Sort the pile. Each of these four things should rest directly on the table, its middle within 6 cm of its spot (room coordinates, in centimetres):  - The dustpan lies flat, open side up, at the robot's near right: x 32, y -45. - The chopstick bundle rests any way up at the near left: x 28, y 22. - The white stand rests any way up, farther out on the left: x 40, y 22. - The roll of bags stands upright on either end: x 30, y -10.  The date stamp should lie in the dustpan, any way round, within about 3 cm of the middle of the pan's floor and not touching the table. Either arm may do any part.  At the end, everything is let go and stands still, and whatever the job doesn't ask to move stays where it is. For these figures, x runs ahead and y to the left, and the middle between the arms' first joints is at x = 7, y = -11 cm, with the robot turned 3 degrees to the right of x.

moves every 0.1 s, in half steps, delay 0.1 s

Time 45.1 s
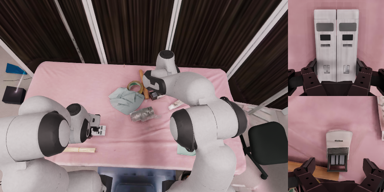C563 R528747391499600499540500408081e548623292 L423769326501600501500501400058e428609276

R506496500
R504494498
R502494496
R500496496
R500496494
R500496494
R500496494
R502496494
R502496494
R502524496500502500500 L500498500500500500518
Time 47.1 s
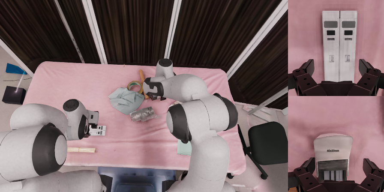C563 R530763389500600497537497407081e547630299 L422757328500600501500501400076e430605261

R497512520 L509418483
R497514516 L511446483
R499514512 L513474481
R499510508 L515498481498504494500
R500506506 L517510481496504494500
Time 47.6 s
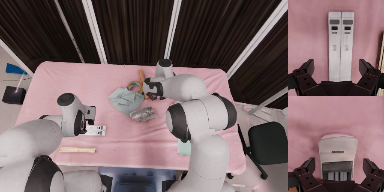C563 R529765391499600499537500407081e547631300 L421746328498600502501502400076e433604245

R500500502500498500460 L517512483496504494500
R500496500500498500460 L517510485496504494500
R502496498500498500460 L515508489
R502496496500498500460 L511506493
R502496496500498500460 L508502499
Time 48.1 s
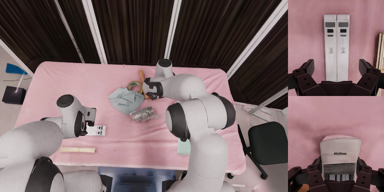C563 R529765392499600500537500407051e546631301 L422747326501600501499501400076e433604244

R502498496500498500460 L504500500
R502498496500498500460
R502498496
R500498496
R500498496
R500498496
R500484496
R500470496
R500448496
R500434494
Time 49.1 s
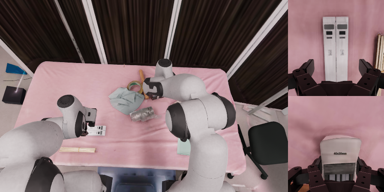C563 R529764392499600500538500407051e547631300 L423747326501600501499501400076e433604244

R501430492
R503444488
R501452484
R501460482
R501466482
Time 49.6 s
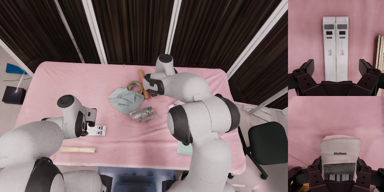C563 R529755393500600501538501407051e547627296 L423747326501600501499501400076e433604244

R501466484
R501466484
R501466484
R501466484
R501470484
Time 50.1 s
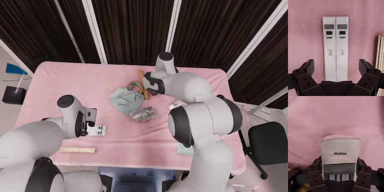C563 R529751393500600501538501407051e547625295 L423747326501600501499501400076e433604244

R501476484
R501482484
R501484484
R501486486
R499486488
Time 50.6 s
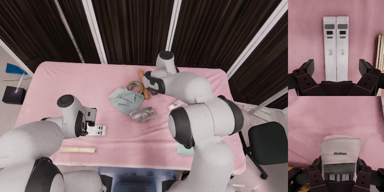C563 R529750392500600500538500407051e548624294 L423747326501600501499501400076e433604244

R499490492
R496494494
hold
hold
R498504502
